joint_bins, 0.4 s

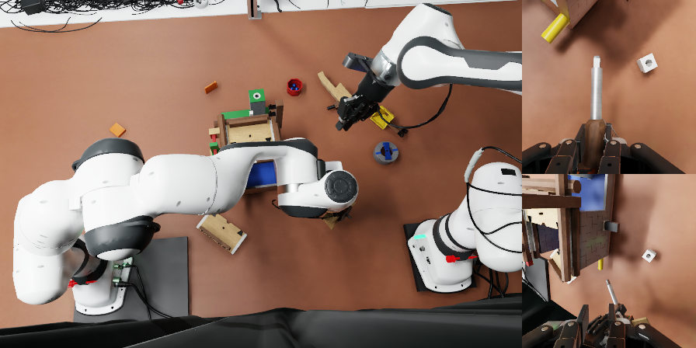R joints 77 -30 -45 -145 17 122 12, 290 -219 294, -33 46 -82, 16 -83 -53, 25. L joints -82 35 -2 -94 14 135 -138, 131 -180 119, 19 -10 -98, 69 -69 21, 23. Camera -165 28 1171, 35 -1 -94, -6 -100 -1

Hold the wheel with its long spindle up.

161 164 106 156 162 78 99 73 106 105 136 100 174 134 128 1
